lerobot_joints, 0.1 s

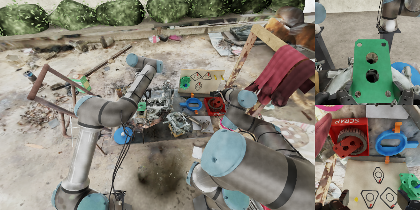R joints 53 -97 131 -170 -66 -22, 558 -420 270, 76 -6 -64, 8 100 0, 84. L joints 65 -39 37 -42 -106 -13, 575 101 196, -74 6 -67, 9 100 -2, 70. Camera -43 26 924, 63 -4 -77, -8 -100 -2
{"right_j1.pos": 53.3, "right_j2.pos": -96.9, "right_j3.pos": 131.3, "right_j4.pos": -169.7, "right_j5.pos": -66.4, "right_j6.pos": -21.7, "right_grip.pos": 96, "left_j1.pos": 64.8, "left_j2.pos": -38.7, "left_j3.pos": 37.3, "left_j4.pos": -42.5, "left_j5.pos": -105.5, "left_j6.pos": -12.9, "left_grip.pos": 80}

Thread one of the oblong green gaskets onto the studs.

{"right_j1.pos": 53.3, "right_j2.pos": -96.9, "right_j3.pos": 131.3, "right_j4.pos": -169.7, "right_j5.pos": -66.4, "right_j6.pos": -21.7, "right_grip.pos": 96, "left_j1.pos": 64.5, "left_j2.pos": -39.4, "left_j3.pos": 39.3, "left_j4.pos": -43.7, "left_j5.pos": -105.3, "left_j6.pos": -12.6, "left_grip.pos": 34}
